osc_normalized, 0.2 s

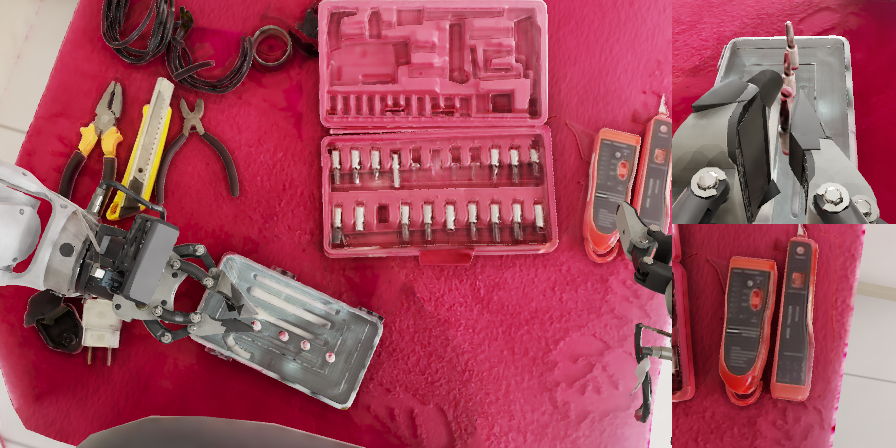R 450 -230 163, 80 15 -59, 18 -98 0, 121. L 262 113 85, -6 -99 -12, -100 6 -5, 3. Camera 197 8 956, 19 6 -98, 29 -96 0

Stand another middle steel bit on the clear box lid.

[0.000, 0.000, 0.000, 0.000, 0.000, 0.000, -1.00, 0.001, 0.004, -0.027, 0.000, 0.000, 0.000, 1.00]
